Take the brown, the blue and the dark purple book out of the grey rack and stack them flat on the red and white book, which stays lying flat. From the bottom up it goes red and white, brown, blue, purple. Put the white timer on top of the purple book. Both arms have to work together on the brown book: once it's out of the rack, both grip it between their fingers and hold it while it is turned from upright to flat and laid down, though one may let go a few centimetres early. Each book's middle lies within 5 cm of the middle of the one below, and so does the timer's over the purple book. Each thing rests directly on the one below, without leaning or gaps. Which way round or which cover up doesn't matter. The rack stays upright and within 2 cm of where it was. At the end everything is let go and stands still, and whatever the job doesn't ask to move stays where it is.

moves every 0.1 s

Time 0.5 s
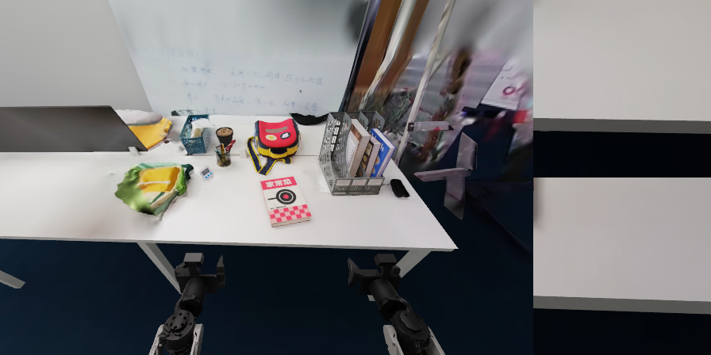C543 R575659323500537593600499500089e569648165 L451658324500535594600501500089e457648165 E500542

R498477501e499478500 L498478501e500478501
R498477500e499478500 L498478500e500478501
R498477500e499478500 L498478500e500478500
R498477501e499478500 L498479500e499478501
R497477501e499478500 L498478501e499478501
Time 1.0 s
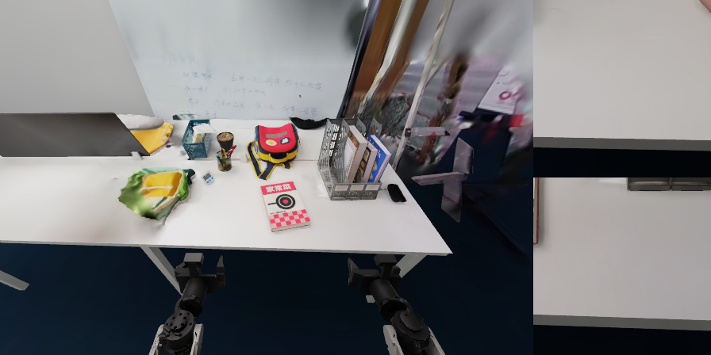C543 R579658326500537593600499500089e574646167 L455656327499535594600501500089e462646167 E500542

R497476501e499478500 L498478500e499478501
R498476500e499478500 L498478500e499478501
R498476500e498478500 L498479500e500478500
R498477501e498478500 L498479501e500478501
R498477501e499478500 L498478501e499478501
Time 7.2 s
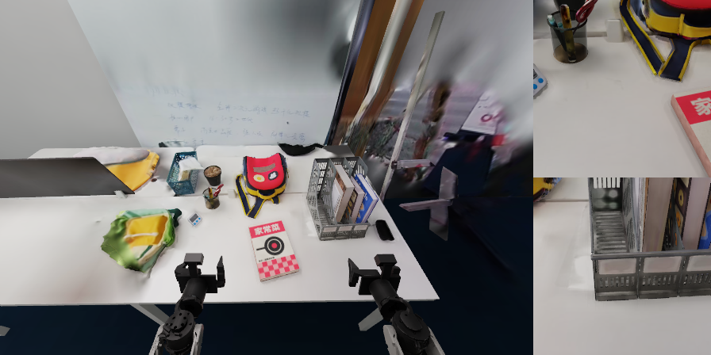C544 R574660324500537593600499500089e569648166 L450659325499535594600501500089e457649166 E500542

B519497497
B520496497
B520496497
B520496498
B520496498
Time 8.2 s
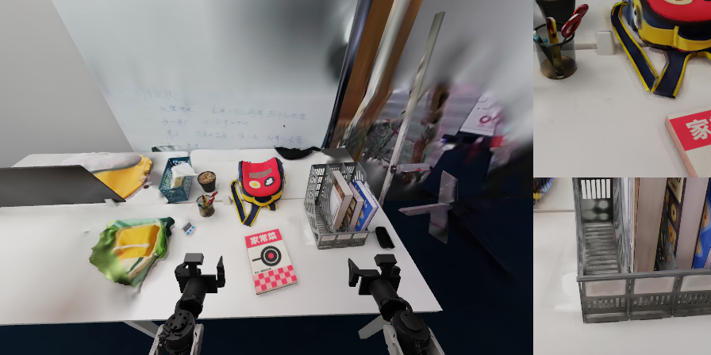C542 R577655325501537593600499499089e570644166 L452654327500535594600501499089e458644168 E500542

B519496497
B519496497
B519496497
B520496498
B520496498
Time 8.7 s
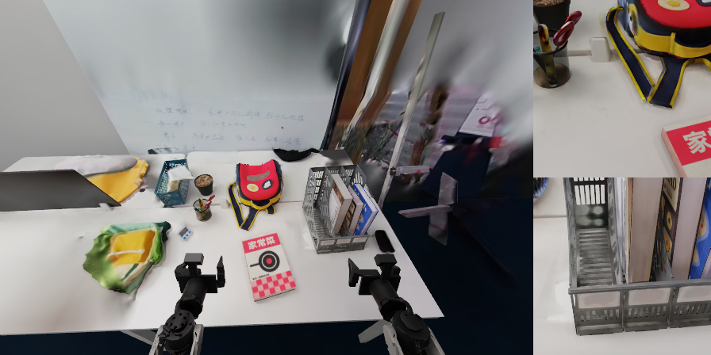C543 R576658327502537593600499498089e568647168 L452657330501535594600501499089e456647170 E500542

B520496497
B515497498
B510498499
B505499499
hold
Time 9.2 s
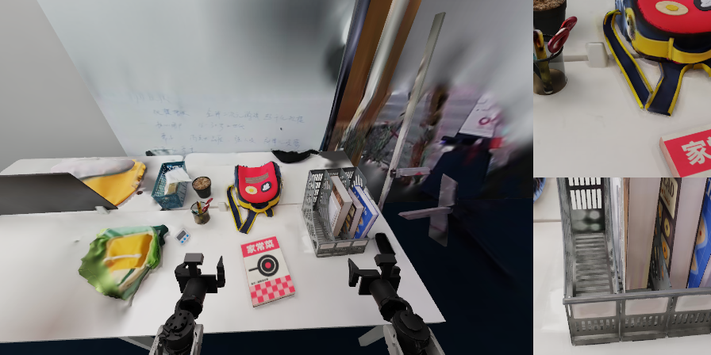C543 R578659325500537593600499500089e573648167 L453658325499535594600501500089e461648166 E500542

hold
hold
R502498509500499500500
R505498519499498500500
R508496536499496500488
R510493534500497500488
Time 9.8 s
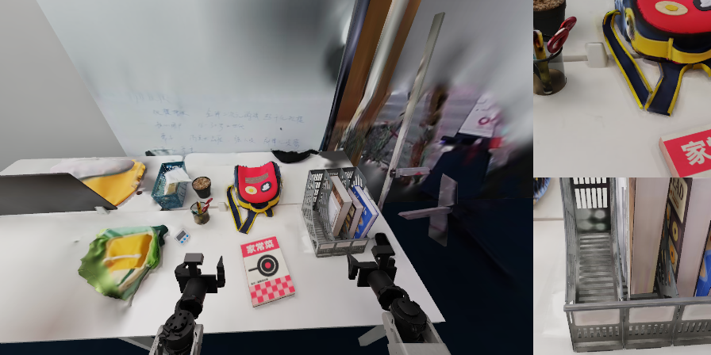C543 R579660333496539592600500504079e575651175 L453658325499535594600501501089e461648166 E500542

R514491544500496499495
R514494557499494500492
R518495572498493500492e533511578
R517489581499494499492e529507586
R513489586499495499500e524503590
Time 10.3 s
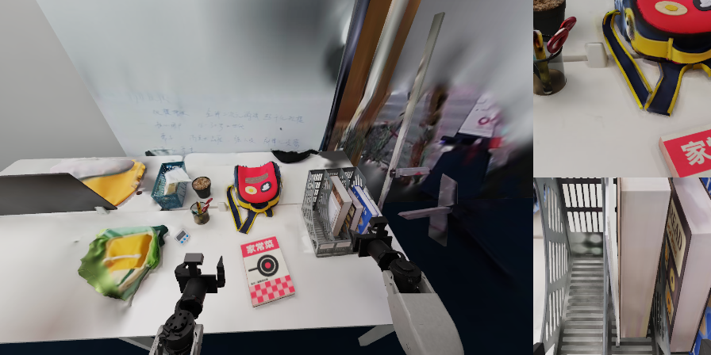C543 R584659356490541591599500511066e584655199 L453658325499535594600501501089e461648166 E500542

R507492573500497500500e515500576
R503492562e509498563
R499492540e505497541
R500493519e503498519
R500498503
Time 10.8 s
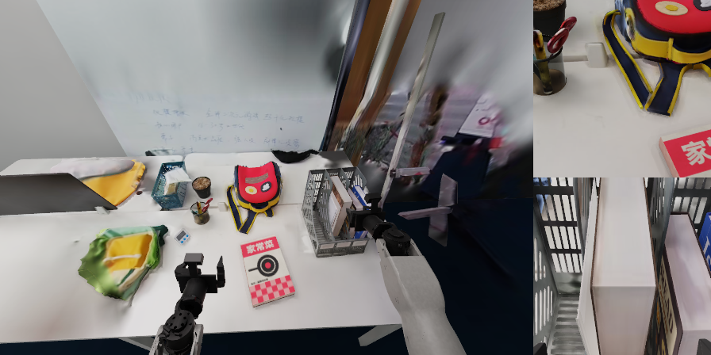C543 R586656374489540591599499513065e587656219 L453658325499535594600501501089e461648166 E500542

R500502499
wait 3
R499502504
R498503510
R497505523499499500500
R496502535
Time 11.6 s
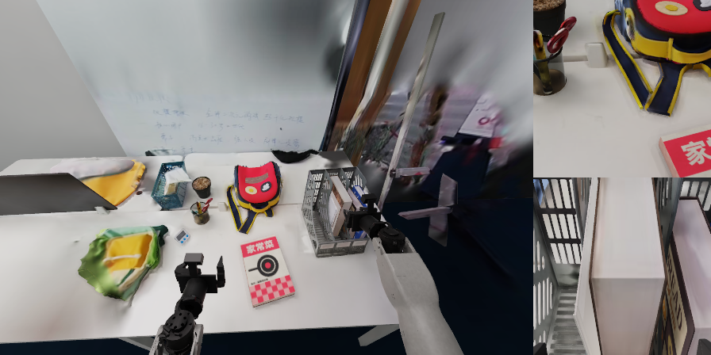C543 R585661377488543590599500513065e587655221 L453658325499535594600501501089e461648166 E500542

R497501540
R496502539
R496504534
R496504531
R496500522
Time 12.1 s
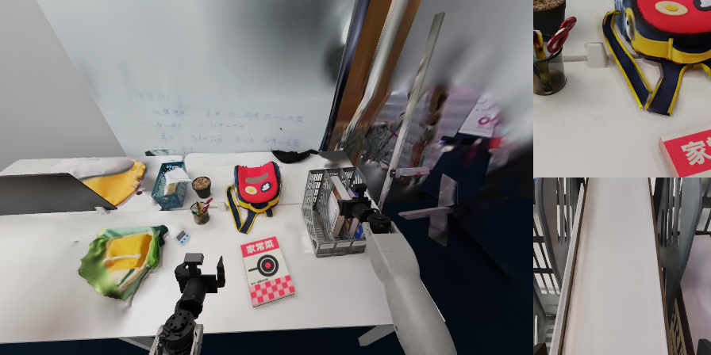C543 R584665395487542590599500514065e586653237 L453658325499535594600501501089e461648166 E500542

R496498515
R497498508
R498499503
R498497501500500501460
R498498501500500501460
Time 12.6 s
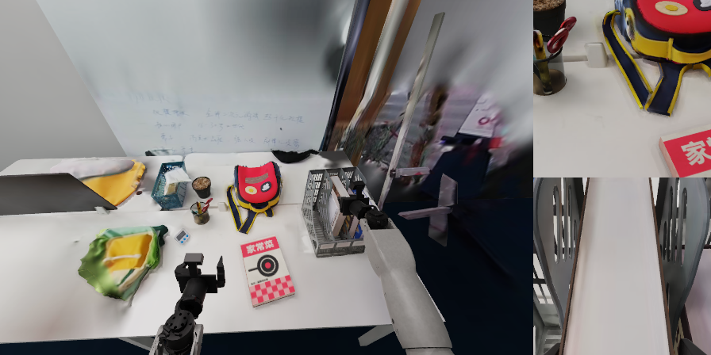C543 R583665397487542590599500514046e585652240 L453658325499535594600501501089e461648166 E500542

R499497501500500500460
R499498501500500500460
R499498501500500500460
R499498501500500500460
R499498501
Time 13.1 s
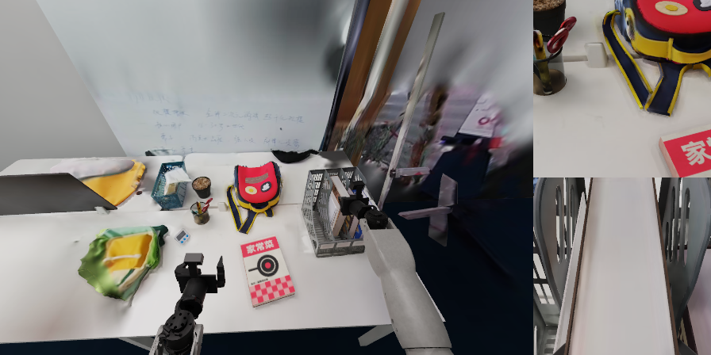C543 R583665397487542590599500514042e585652240 L453658325499535594600501501089e461648166 E500542

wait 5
R501492500
R501485500
R502468500
R503450501
R502434502503499500490
R502420504507499501490 Le493499500
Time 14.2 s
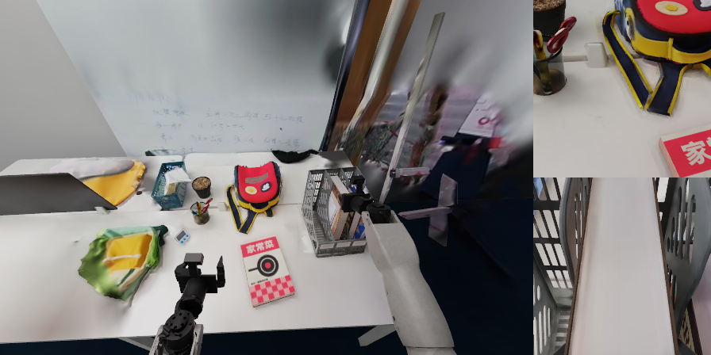C543 R581659394487551585599501514042e585652241 L453658325499535594600501501089e461648166 E500542

R508420489509500501490 Le493499500
R509428473509500500490
R510455454507500499490
R510481442504499499490
R510490437503499500490e517507439
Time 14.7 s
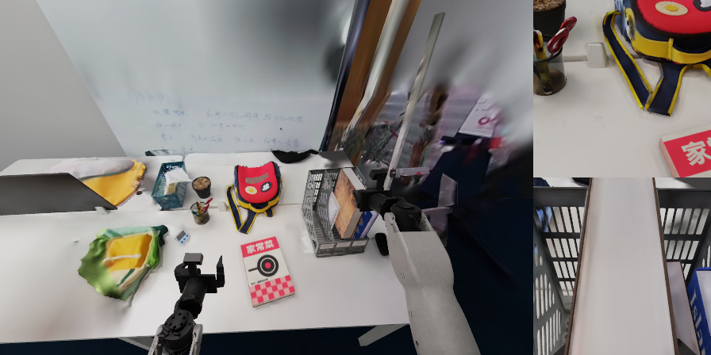C543 R586638377487546588599501514042e589654229 L453658326499535594600501500089e459648166 E500542

R509491435e517504436
R509482436505500499490e515500436
R511478435506500499490e513497433
R503480433506500499490e507494430
R495483431505500499490e501491426
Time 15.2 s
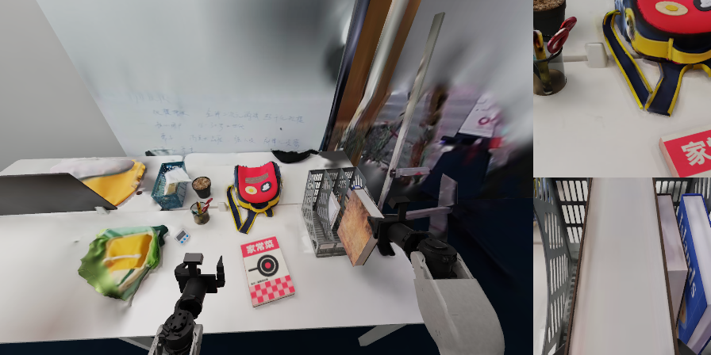C543 R589639352488547587599501513042e594654204 L453658326499535594600501500089e459648166 E500542

R467484451505501500490e484496447
R444484472506501500490e469500470
R432483496506501501490 L506505505502500500500
R429482510506500504490 L513510509505500500500
R441477520507503502490 L529525519509500500500
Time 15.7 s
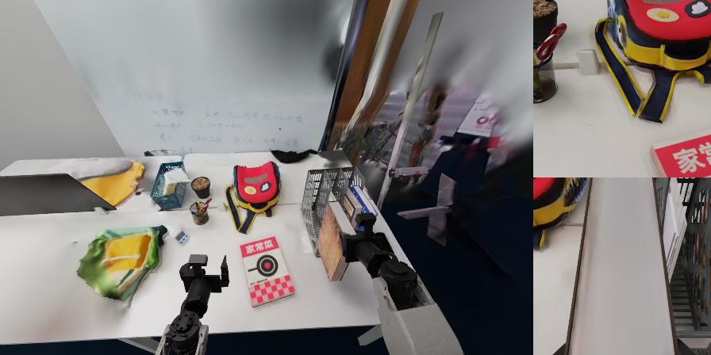C543 R561642340490549587599500512042e578655193 L457660328499529596600502500089e460648168 E500542

R450477527507505501490 L539533527512500500500e513508521
R453478535507504501490e467503537 L550540532514501498500e515511530
R448483539506502502490e470501541 L548540534515500499500
R445487543505499503490 L546540535515499500500
R448483546505500503490 L549539536515500499500e515512552
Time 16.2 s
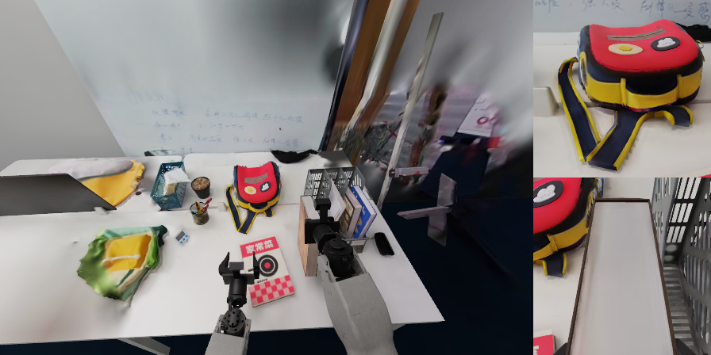C543 R537644355495549587600499507042e562657209 L480681342499503600600500501089e468653183 E500542

R457476550507503502490 L554537536515501499500e513510558
R460474552507504501490e477492553 L554536537515501500500
R478475533506503501490e498495538 L530521526510500501490e514504545
R493476516506501500490e506498520 L517507515504500500490e499502525
R488480521506502500490 L532500516504501500495
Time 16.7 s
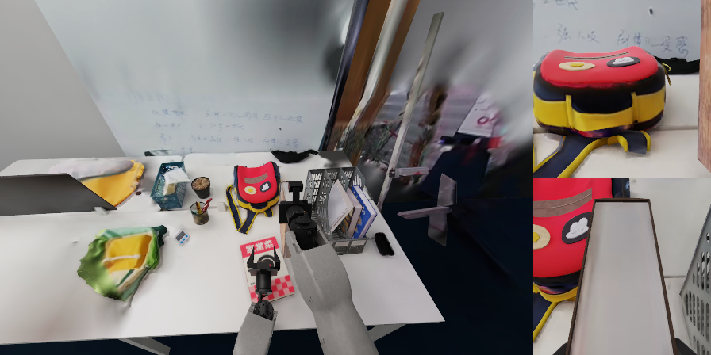C543 R522642370497547588600499504042e553655226 L498692354500486599600499500079e473656203 E500542

R475486534505504499490 L547509519505500500500
R478481529505502501490e491491530 L534511515e507499533
R480470520507500503490e502494526 L532495512e499499523
R483472517507499504490 L530489510503504501500
R481479513506497505490 L522494505502504502500
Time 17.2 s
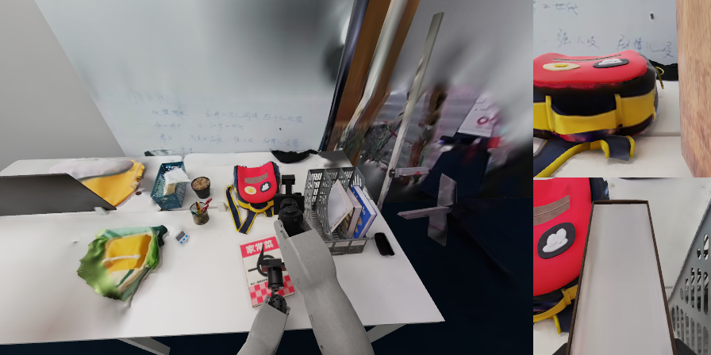C543 R520644380506547588600494497042e552653235 L507696360495484599600499505079e475656214 E500542

R482478506505497505490 L519495500501504500500
R483477502505497505490 L519495498501504501500
R483477502505497505490e499498505 L519495498501504501500
R484477502505497505490 L519494498501504500500
R484477502505497506490 L519495498501505500500
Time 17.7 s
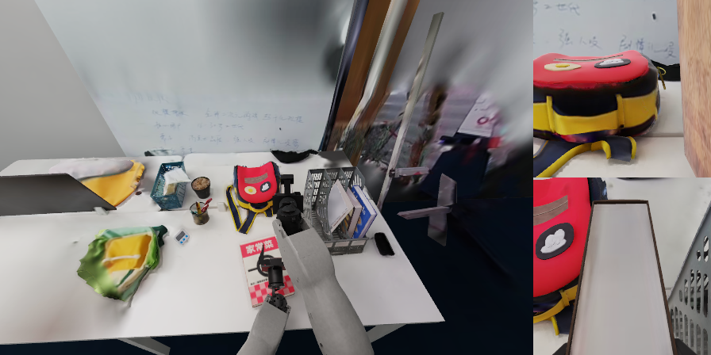C543 R520644381506547588600493497042e552652236 L507696360494484598600500506079e476656215 E500542

R484478502505497506490 L519496498501505500500
R483477502505497506490 L518495498501505500500
R484477502506497506490 L523495502501505500494
R483477502506497506490 L526497506500505500494
R483477502505497506490e512498510 L534497516500506500490
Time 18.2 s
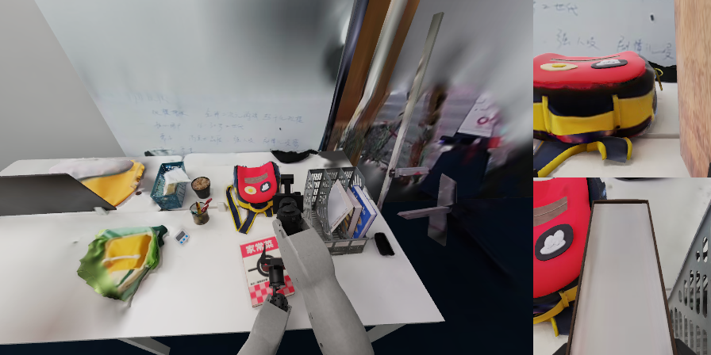C543 R520644381507546588600493496042e552652236 L508696360495483598600499505072e476656216 E500542

R483478502505497506490e517498512 L541497527499506500494e507494537
R483477504506495506490 L537494532500506500500e504493542
R481476503505495507490 L531490534501507502500
R472478499504493508490 L520491525502506501500
R471480498503493508490e509497509 L520492516501505500500
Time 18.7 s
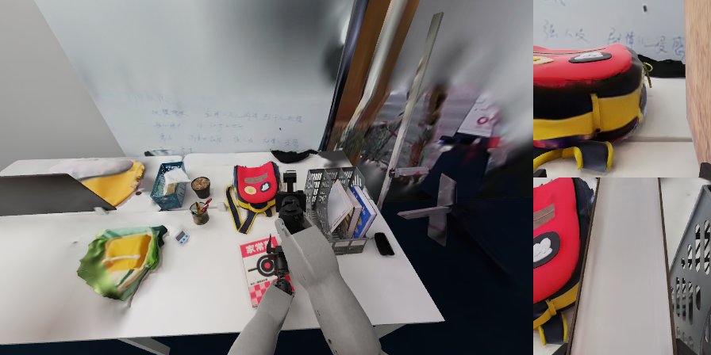C543 R522643382510545589599491493043e558653239 L513699373495486599600498504065e478654232 E500542

R473481498503494507490e509498508 L522491507501505501500e500496511
R475481499504493507490 L523491503501505501500e499497507
R477480499504495507490 L523490502502506502460
R475481499504494507490 L521490501502506501460
R477481499504495507490 L519491501502505501460
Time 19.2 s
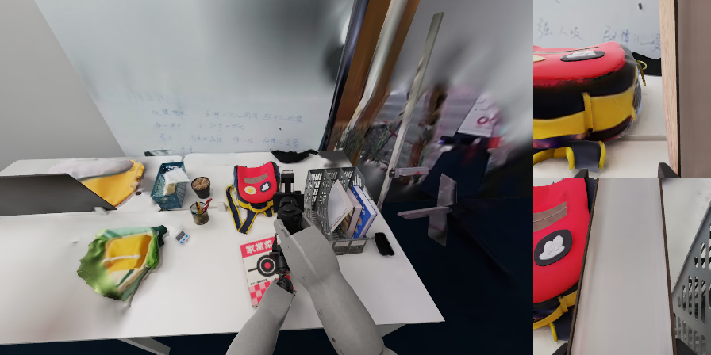C543 R519643382506545589600493497043e561652241 L515699374497486599600498503021e477653234 E500542

R482481500504496506490 L516491501502504501470
R488483500503498504490 L514493501501503501487
R490485500503498503490 L512495500
R491487501503498503490 L512496499500503500500
R491488501502498503490 L512496499500503500500
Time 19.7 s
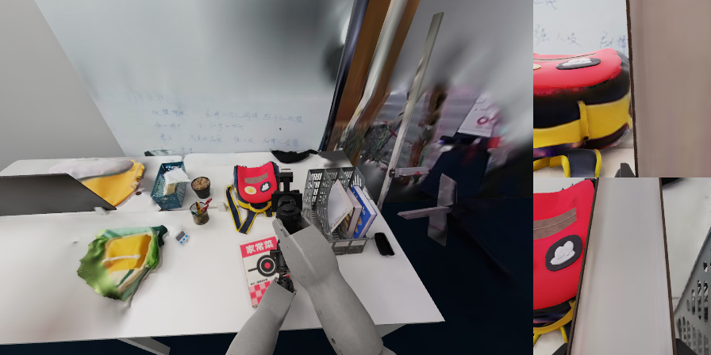C543 R518641381505544590600495497043e561652241 L515698375497485599600498502000e477653235 E500542

R494491497502498507490 L506499495500503504500
R497494493502498511490 L501501491500502508500
R502504484501497520490 L487506482499502518500
R506514476499495526490e516509466 L477511473498501524500e460507475
R508523470498494531490e520509457 L472514465498502528500
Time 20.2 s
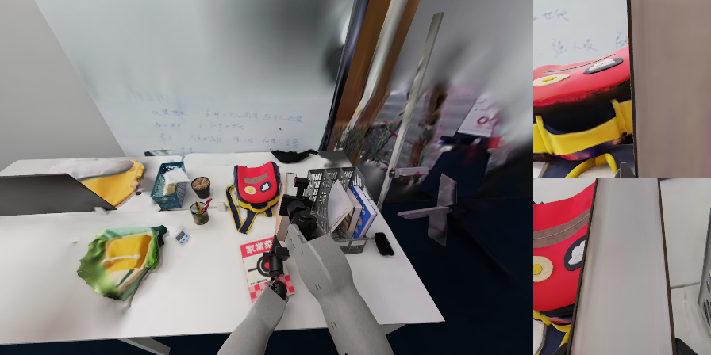C543 R524644376493544590598521497043e563655231 L507698369499485599597524504000e467655228 E500542

R507528469499493531490 L468514464497501530500
R508529469499495532490 L469509465497500530500
R507530469499495532490 L470506465497500529500
R505533469499495532490 L470503465497500528500e466497463
R503534469499495532490 L470501465498500528500e468495463
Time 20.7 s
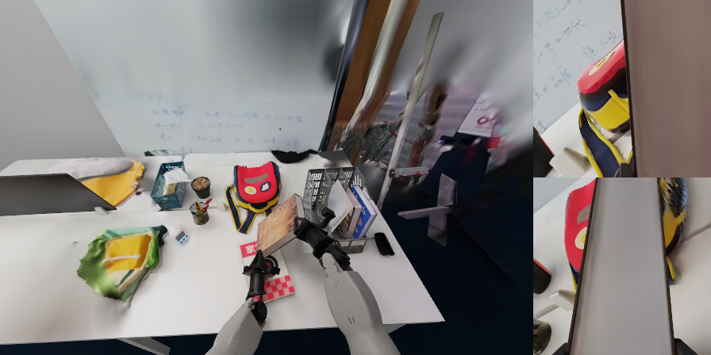C543 R532662363468535588574567500043e568657209 L491701353504491600571570504000e446656213 E500542

R500539469498495532490e506498464 L472501464497499528500
R499542469498495532490e507497469 L473501464497499528500
R496542470500494532490 L476497465498499528500
R496542471500495532490 L477495466498499528500
R494543472499496531490 L479496467497498528500e470487474
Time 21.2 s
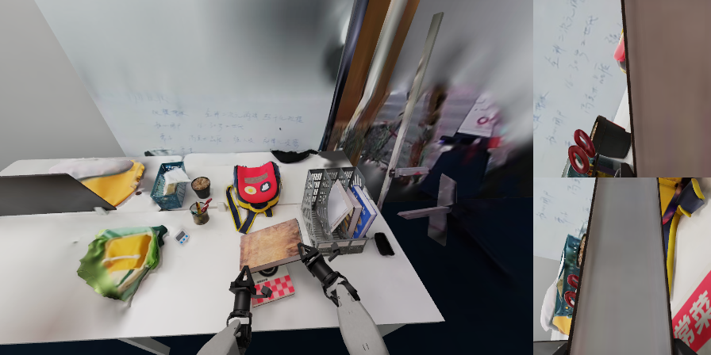C543 R533687349450517585532595500043e569656197 L479700337504498600527596501000e430651199 E500542

R492542472499496531490 L481495468498498527500e471486477
R492540479500497525490 L484504475499498520500
R497538486500498518490 L488516482499499514500
R501535496500499510490e508501517 L489529492499499507500
R503528503502500506490e510502523 L491536498
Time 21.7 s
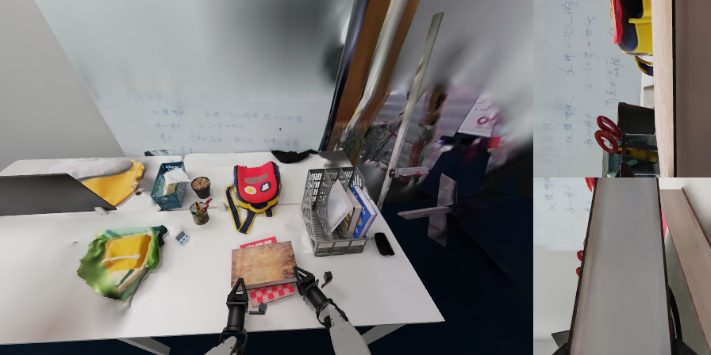C543 R528710339445506583505600495043e567656198 L475704327502501600501600499000e424649194 E500542

R505518506504499504490 L495533501
R507518506502499502490 L500527503
R506515502 L498522502
R504513497 L495520500496499501500
R503510495 L495520498494499500500e508501497
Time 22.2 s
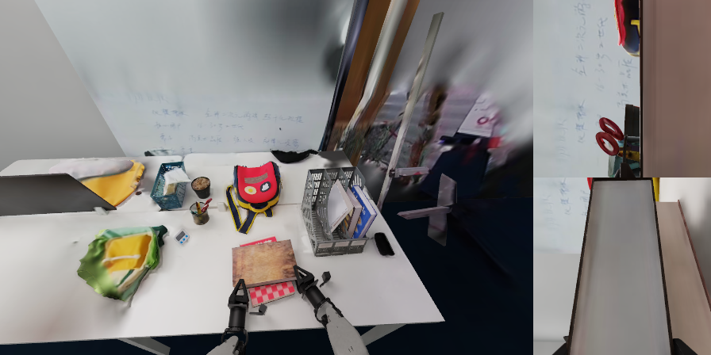C543 R529716343445499584499600501043e568657206 L476710329503493600499600507000e430651198 E500542

R502509494 L495519497494499500500e507501496
R503508494 L497519495493499499500
R503507494 L495518495493499499500
R503507494 L494518495493499499500
R502507494 L495518495493499499500
R502507494 L495519495493499499500
R501505495 L495518495494499499500
R500503496 L494518495494499499500
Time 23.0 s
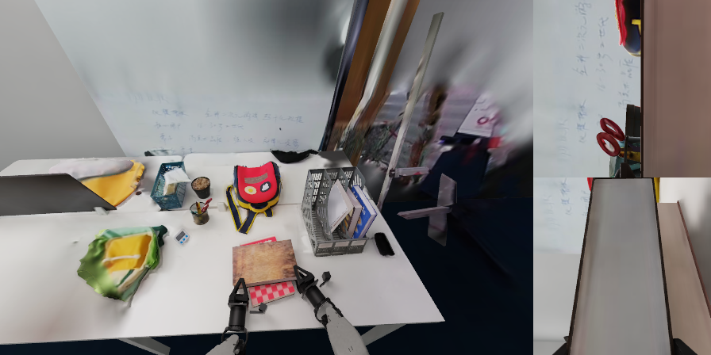C543 R529716343445498584499600501043e569657207 L475710330503493600499600507000e431652198 E500542

R499502497 L494518495493499499500
R500502497 L495519495493499499500
R500502498 L495518495493499499500
R499501498 L495514495493499499500
R499501498 L495509496493499499500
L496499491494500500514
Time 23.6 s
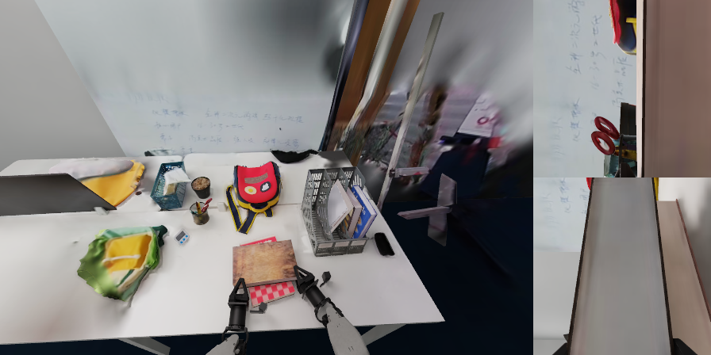C543 R529716342445499583499600501043e569657207 L475710330502496600500600504001e430651196 E500542

L498489486496501500506
L500493471498503500510
R501499502 L496502461500503500505
R501498502 L494516469499502500539e500495479
R501498502 L496523480499501500535e510500487
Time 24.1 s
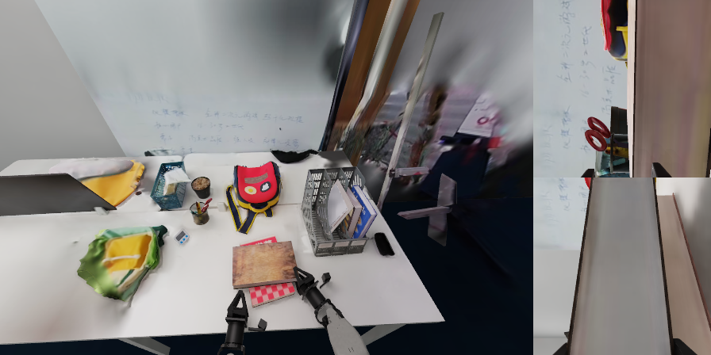C543 R529717341444499583498600500042e569657206 L476710318507500600501600500024e425648188 E500542

R502499502 L495518491500499501533
R502499502 L499509498501499500516
L498500502501499500508
L497498503
L496497502
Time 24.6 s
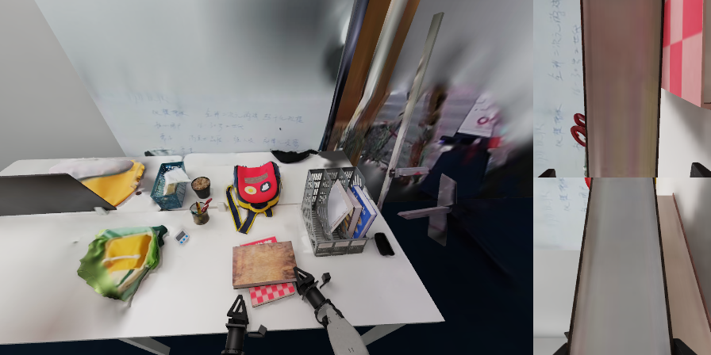C543 R529717341444499583498600500042e569657206 L476717315506502600500600498057e429649187 E500542

L496498501
L496499501
L497499500
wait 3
L499499506
L499498511
L498496524
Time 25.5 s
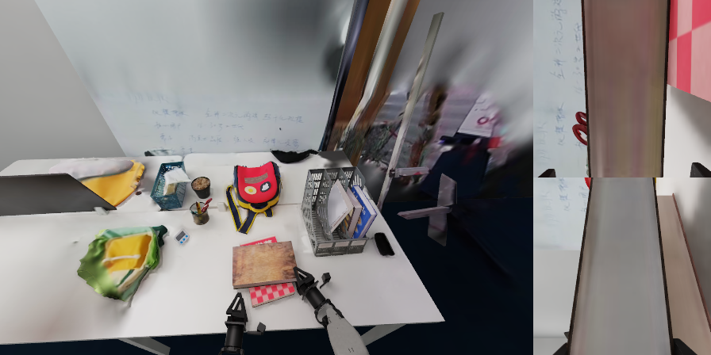C543 R529717341444499583499600500042e569657206 L475716317506501600500600499057e429649189 E500542

L498495534
L498495537
L498496537
L499498526
L499500517
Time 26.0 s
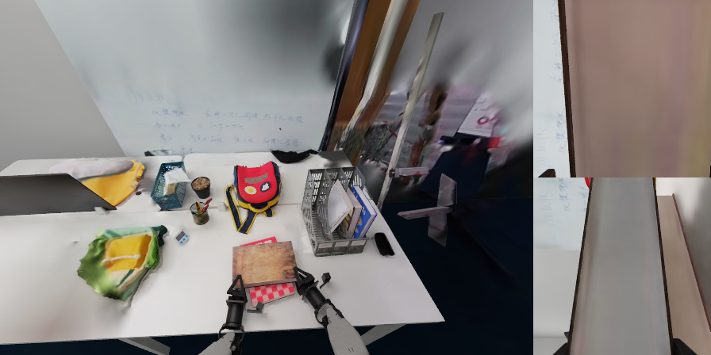C543 R529717341444499583499600500042e569657206 L474715332506500600499600500057e431652199 E500542

L499499508e507501502
L501499502e506501498
L503500498500501500460
L502500498500501500460
L501496499502500500460
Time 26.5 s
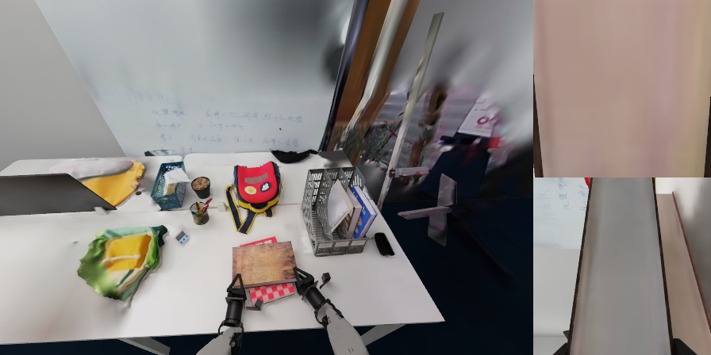C543 R529717341444499583499600500042e569657206 L472717334506503600500600497043e432652200 E500542

L502495500502500500460
L502496499501500501460
L501496500501501501460
L500496500
L502497500
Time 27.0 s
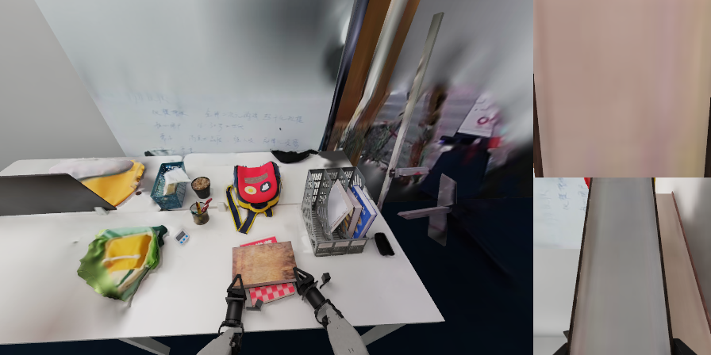C543 R529717341444499583499600500042e569657206 L472717334505502600499600498043e432652200 E500542

L503497500
L503497500
L502497500
L502498500
L502498500
L502498499
L502498499
L502498500
L502499500
hold
R499495500 L501495499
R500491500 L500491500
R499477500 L501477501
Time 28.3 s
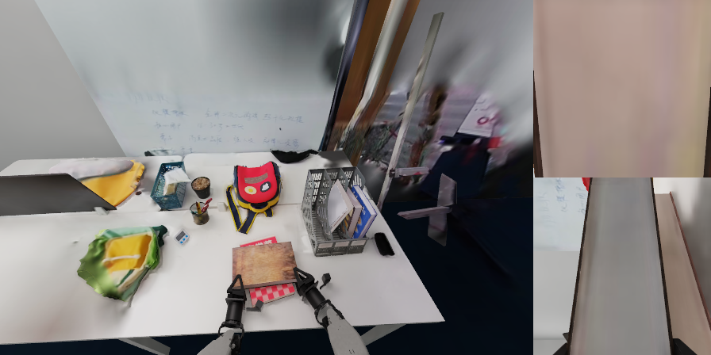C543 R529717341444500583499600499042e569657205 L473716333505503600499600497043e432652199 E500542

R499465500 L501466501
R498450503503500499490 L500455504503500497490
R499444505503500497490 L499452505503500496490
R497441509504500488490 L499467509503499487490
R496440512505499480490 L501481513504499478490
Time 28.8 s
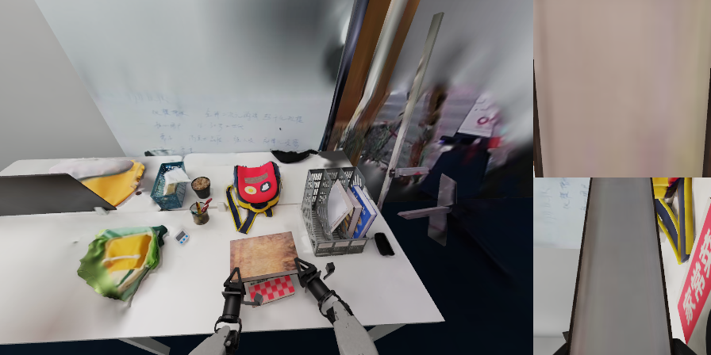C543 R528695342444507583511599499042e570656196 L472701334506501600511599498043e426650195 E500542

R494440516506499473490e514499498 L505496517504499472490
R493440517507499471490 L509499520505499470490
R490442518507500470490 L513499523505499469490
R486442519508499470490 L515496525505499469490
R481442519508499470490 L518493525506499469490
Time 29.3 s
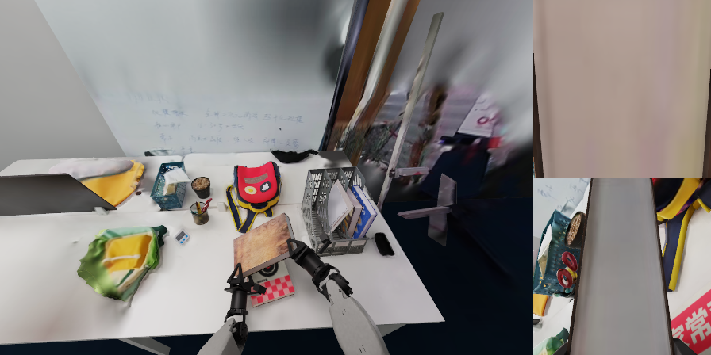C543 R522671349452529583559581506042e574656199 L477704341502493600559581505043e441654199 E500542

R479445519507498470490 L520491527506499469490e546508518
R476449518507498470490 L523489527506499469490e548507518
R475452518507498470490 L527488526506500469490
R474457517506499469490 L527485527505500469490
R472459517506499470490e484497545 L527482529505500469490
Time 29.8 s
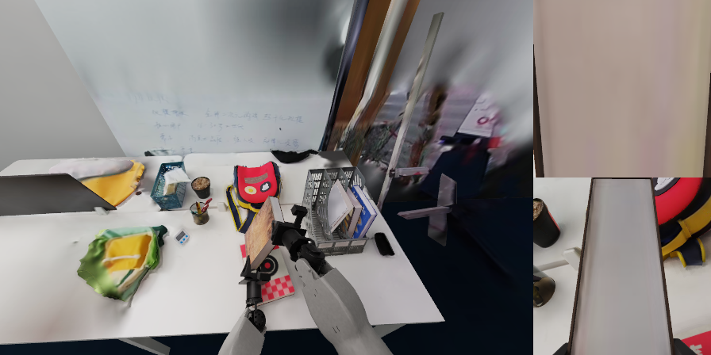C543 R510653356468543584589543512042e574657215 L486704349494487599589544511043e459657206 E500542

R471463518507499471490e482495546 L528478529506501470490
R471466517506500471490 L527476529506501471490
R477476513504499479490 L520480523504501479490
R486483510503499487490 L515483517503501486490
R494492505502500494490 L509488512503502494490
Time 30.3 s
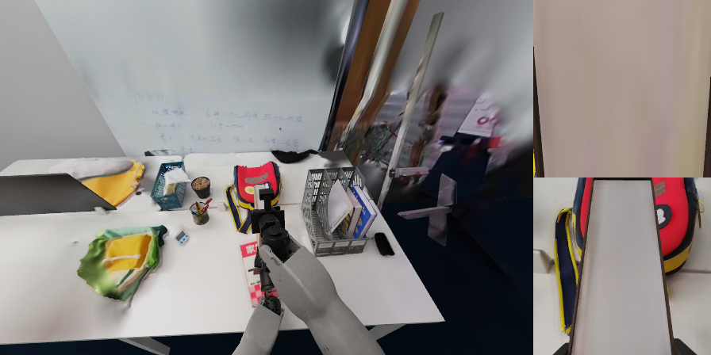C543 R498641361485547587599503516042e566655233 L497698358485485598599503515043e472657213 E500542

R499495503 L504491507502502497490e497499507
R501495502 L502491506502502499490e495499505
R501495502 L501490507
R501495503 L501489508502502499490
R501495502 L501489508502502499490
